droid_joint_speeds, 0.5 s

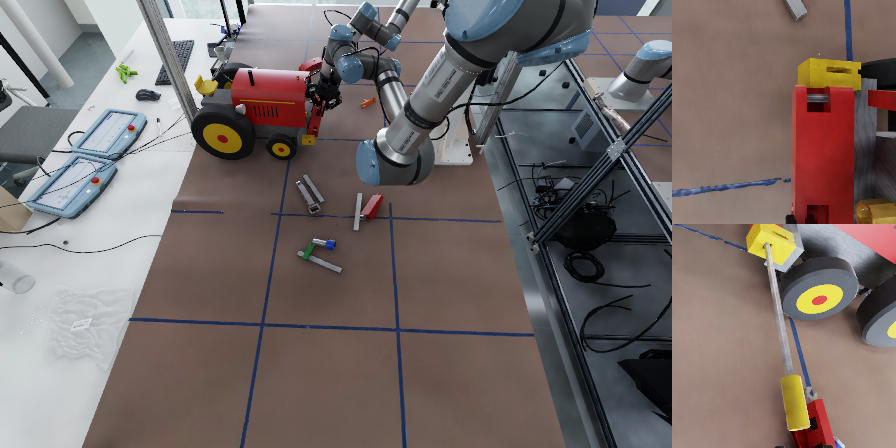R joints 30 -91 97 -17 82 -15, 479 -334 103, 61 42 -67, 78 -21 58, 30. L joints -27 -143 -90 -84 -94 -158, 474 2 144, 25 2 -97, 97 -6 25, 8. Camera 375 1114 1009, 2 -56 -83, -100 -3 0

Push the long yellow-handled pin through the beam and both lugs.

[0.28, 0.23, -0.47, 0.53, 0.70, 0.43, 0.67, 0.00, 0.00, 0.00, 0.00, 0.00, 0.00, 1.00]
